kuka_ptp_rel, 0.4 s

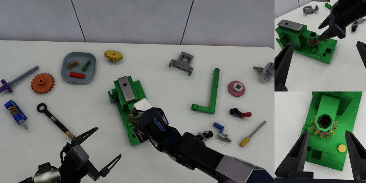R joints 53 104 -71 12 -12 12, 298 -3 100, 55 41 -73, 59 -80 0, 56. L joints -64 68 -29 -26 19 0, 193 95 203, 69 -69 -22, -71 -71 -1, 97. Camera 71 4 894, 38 1 -93, 3 -100 0

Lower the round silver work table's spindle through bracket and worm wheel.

R: PTP_REL {A1 -0.11, A2 0.17, A3 -0.12, A4 -0.04, A5 0.05, A6 -0.05}
R: GRIP(57.6)
